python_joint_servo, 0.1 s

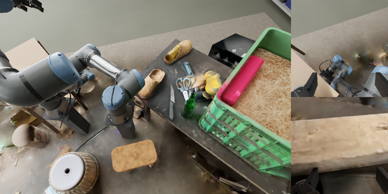R joints -34 -186 -58 -23 139 -92, 339 423 23, -60 45 -66, 55 83 7, 87. L joints -45 -52 -110 -85 70 40, 371 254 853, 50 1 -87, 0 -100 -1, 87. Camera -388 -448 1364, 48 10 -87, 11 -99 -5
right.servo_j([-0.588, -3.250, -1.004, -0.410, 2.423, -1.605])
right.gripper.move(0.087)
left.servo_j([-0.790, -0.915, -1.928, -1.477, 1.221, 0.703])
left.gripper.move(0.087)

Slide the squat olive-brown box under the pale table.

right.servo_j([-0.646, -3.216, -1.052, -0.380, 2.449, -1.563])
left.servo_j([-0.633, -0.863, -1.982, -1.547, 1.164, 0.870])
